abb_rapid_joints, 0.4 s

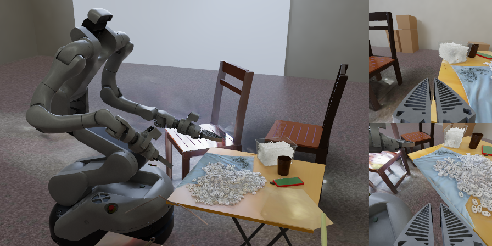R joints -76 -42 5 -130 9 -43 47, 406 -146 66, 41 58 -71, 82 -58 0, 20. L joints 77 -3 4 -107 -1 8 16, 537 268 51, 92 22 -32, 24 -97 0, 11. Base. Camera 1026 -1623 854, -32 88 -34, 94 34 0
T_ROB_R: MoveAbsJ [-75.6,-41.8,5.0,-129.8,8.5,-43.4,46.7], vmax, fine, tool0;
T_ROB_R: g_MoveTo 19.5;
T_ROB_L: MoveAbsJ [77.5,-2.6,3.7,-107.4,-1.1,7.7,16.3], vmax, fine, tool0;
T_ROB_L: g_MoveTo 10.9;
Set_base [0.0,0.0,0.0];

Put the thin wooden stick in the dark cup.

T_ROB_R: g_MoveTo 20.3;
T_ROB_L: g_MoveTo 11.5;
Set_base [19.6,-3.1,-0.1];
